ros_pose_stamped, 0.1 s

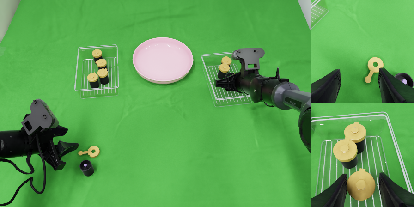R 575 -242 41, 73 10 -68, 13 -99 -1, 41. L 315 213 83, 50 -51 -70, -74 -67 -4, 47. Camera 9 -25 688, 57 4 -82, 6 -100 0
right_pose: {position: {x: 0.5749, y: -0.2420, z: 0.0406}, orientation: {x: -0.914, y: -0.056, z: -0.401, w: 0.031}}
right_gripper: {position: 0.0409}
left_pose: {position: {x: 0.3154, y: 0.2133, z: 0.0835}, orientation: {x: 0.841, y: -0.379, z: 0.361, w: 0.140}}
left_gripper: {position: 0.0475}

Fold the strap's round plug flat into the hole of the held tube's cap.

right_pose: {position: {x: 0.5746, y: -0.2427, z: 0.0397}, orientation: {x: -0.914, y: -0.056, z: -0.401, w: 0.031}}
right_gripper: {position: 0.0414}
left_pose: {position: {x: 0.3098, y: 0.2104, z: 0.0814}, orientation: {x: 0.842, y: -0.375, z: 0.359, w: 0.149}}
left_gripper: {position: 0.0486}
